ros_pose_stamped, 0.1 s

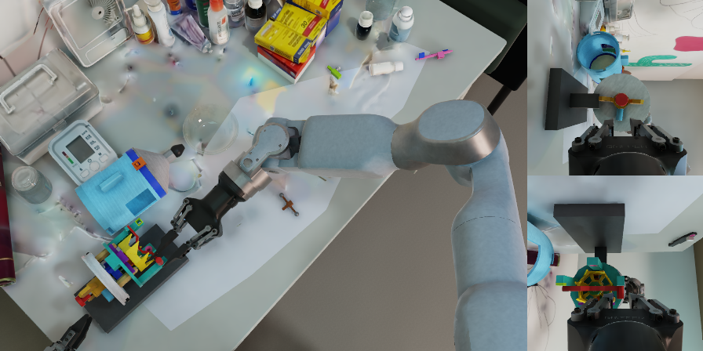R 453 12 131, -12 96 -25, -99 -12 2, 23. L 440 185 121, 38 -92 -2, 1 -1 100, 25. Camera 126 24 1280, 28 -21 -94, -59 -81 0
right_pose: {position: {x: 0.4529, y: 0.0121, z: 0.1308}, orientation: {x: -0.588, y: 0.528, z: 0.462, w: 0.402}}
right_gripper: {position: 0.0234}
left_pose: {position: {x: 0.4404, y: 0.1849, z: 0.1212}, orientation: {x: 0.699, y: 0.140, z: 0.135, w: 0.688}}
left_gripper: {position: 0.0250}

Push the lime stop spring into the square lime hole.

right_pose: {position: {x: 0.4531, y: 0.0121, z: 0.1308}, orientation: {x: -0.589, y: 0.528, z: 0.462, w: 0.402}}
right_gripper: {position: 0.0240}
left_pose: {position: {x: 0.4405, y: 0.1849, z: 0.1213}, orientation: {x: 0.700, y: 0.140, z: 0.134, w: 0.688}}
left_gripper: {position: 0.0257}
